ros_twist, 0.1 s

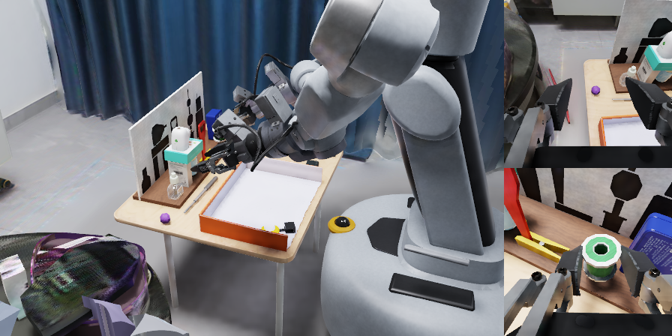R 532 -129 71, 80 28 -54, 41 -90 13, 38. L 386 271 212, 86 -12 -49, -8 -99 9, 57. Camera -54 1102 756, 32 -80 -51, -93 -36 -1

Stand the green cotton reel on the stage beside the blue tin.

right_twist: {linear: {x: 0.024, y: 0.006, z: -0.015}, angular: {x: 0.16, y: 0.04, z: -0.18}}
right_gripper: {position: 0.027}
left_twist: {linear: {x: 0.000, y: 0.000, z: 0.000}, angular: {x: 0.00, y: 0.00, z: 0.00}}
left_gripper: {position: 0.057}
